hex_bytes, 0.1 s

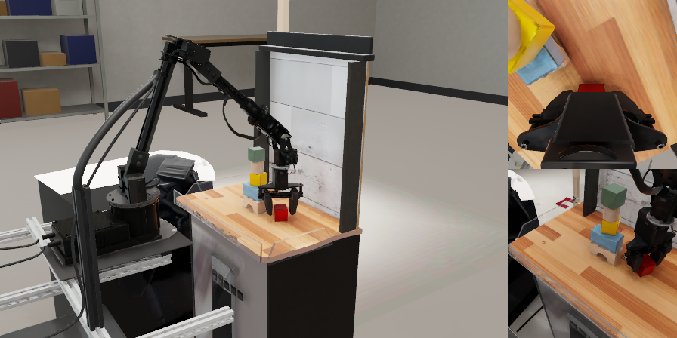R 59 419 1052, 1 100 -1, 100 -1 10, 44. Camera 445, 0 30 95, 100 0 0

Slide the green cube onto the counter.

7F07E07738257F47C81FB
